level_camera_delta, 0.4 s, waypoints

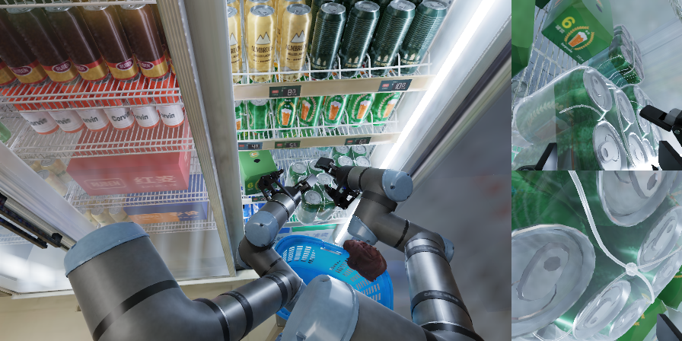R 239 750 549, -34 70 63, -70 -64 33, 88. L 159 738 503, 49 44 76, 63 -78 5, 88. Camera 890, 0 80 60, 100 0 0

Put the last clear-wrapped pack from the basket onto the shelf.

R485504525508497500499 L494498525501495497500
